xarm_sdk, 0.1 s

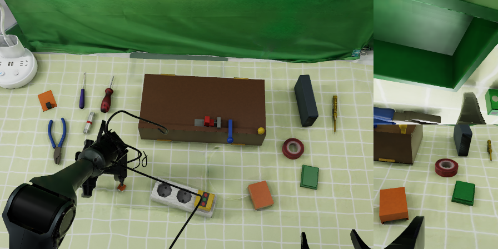R 176 -286 136, 92 8 -38, 11 -99 5, 100. L 307 312 19, -8 53 -84, -99 -13 1, 40. Camera 11 9 1027, 42 3 -91, 7 -100 0
right.set_servo_cartesian([175.8, -285.5, 136.0, 171.9, -67.3, 13.8])
right.set_gripper_position(850)
left.set_servo_cartesian([306.8, 311.8, 18.8, 179.4, 32.4, -82.6])
left.set_gripper_position(340)

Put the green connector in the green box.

left.set_servo_cartesian([304.0, 314.8, 15.1, 179.5, 32.4, -81.9])
left.set_gripper_position(293)
